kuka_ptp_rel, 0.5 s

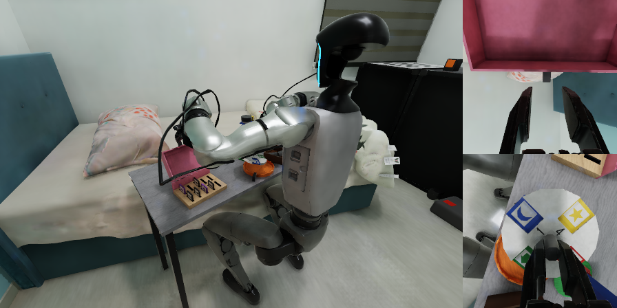R joints -90 -48 77 -28 42 52 41, 225 27 193, 4 49 -87, 91 34 24, 15. L joints -28 71 -1 -9 70 -56 -43, 343 264 270, 74 8 -67, -9 100 1, 34. Camera -272 501 563, 70 -51 -49, -59 -81 0

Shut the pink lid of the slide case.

R: PTP_REL {A1 -7.26, A2 1.24, A3 6.80, A4 6.11, A5 29.72, A6 8.06, A7 -22.57}
R: GRIP(0.0)
L: PTP_REL {A1 0.26, A2 0.00, A3 0.32, A4 0.00, A5 0.21, A6 0.06, A7 0.13}
L: GRIP(34.5)
